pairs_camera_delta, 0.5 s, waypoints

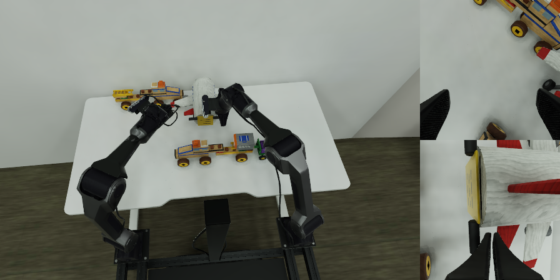R 34 -116 1040, -18 17 97, -5 -99 16, 2. L -216 -73 966, -22 0 97, 72 -67 17, 93. Camera 1007, -1 -50 -87

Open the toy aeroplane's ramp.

R: position x=+1 y=+15 z=+0 rotation rx=-0.4 ry=+0.6 rz=+0.0 grip=-1 | L: grip=+1
